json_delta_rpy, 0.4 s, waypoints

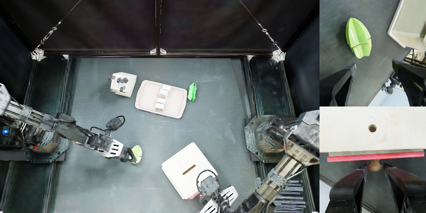R -223 -178 65, 40 28 -87, 58 -81 1, 24. L -95 114 74, -16 -65 -74, -24 -70 67, 60. Camera -255 1 1016, 37 -1 -93, 0 -100 1

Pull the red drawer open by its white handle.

{"right": {"position": {"x": -46.4, "y": -38.1, "z": -5.2}, "rotation": {"roll": -1.1, "pitch": 0.2, "yaw": 0.0}, "grip": 0.00}, "left": {"position": {"x": 0.0, "y": -0.1, "z": 0.1}}}
